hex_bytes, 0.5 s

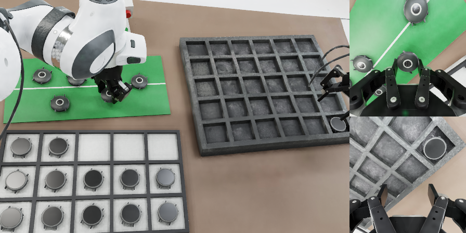R 515 743 511, -19 98 -4, 75 12 -65, 70. L -50 818 548, 3 100 3, 77 -1 -64, 46. Camera 858, 13 85 51, 99 -15 0

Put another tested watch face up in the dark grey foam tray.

5A053F7A9A1D5F57F73477FD8A65AB5FBA127FFEFC
